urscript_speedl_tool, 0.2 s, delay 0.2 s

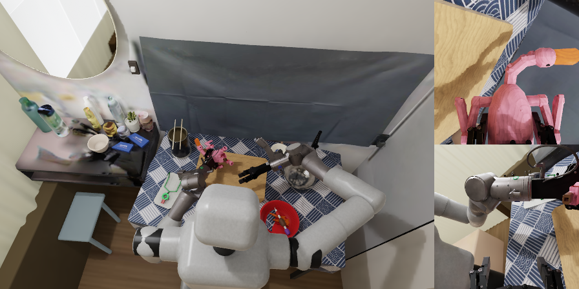R 107 1024 513, -90 35 -27, 5 69 73, 69. L -15 1116 681, 31 49 82, -38 -72 57, 62. Camera 1243, 0 83 56, 100 0 0

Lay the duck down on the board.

speedl(in_tool([0.052, 0.104, 0.044, 0.14, 0.17, 1.08]), a=5) # right
rq_move(2) # right
speedl(in_tool([-0.032, -0.068, -0.139, -0.73, -0.49, 0.55]), a=5) # left
rq_move(178) # left
